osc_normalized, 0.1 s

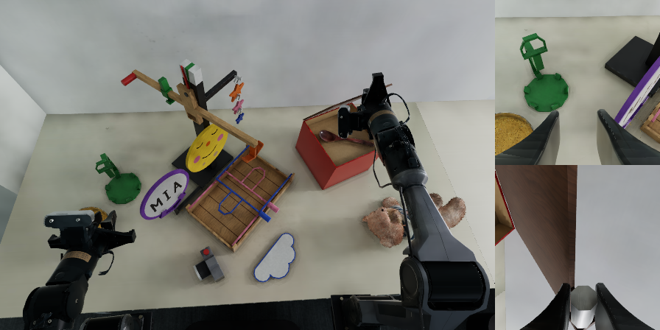R 480 -349 345, 90 -19 -39, 42 16 89, 16. L 226 296 270, 83 1 -56, 0 -100 -1, 24. Camera -3 4 895, 48 -5 -88, -7 -100 2

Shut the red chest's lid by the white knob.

[-0.068, -0.025, -0.058, 0.007, -0.007, 0.008, 1.00, 0.000, 0.000, 0.000, 0.000, 0.000, 0.000, 0.52]
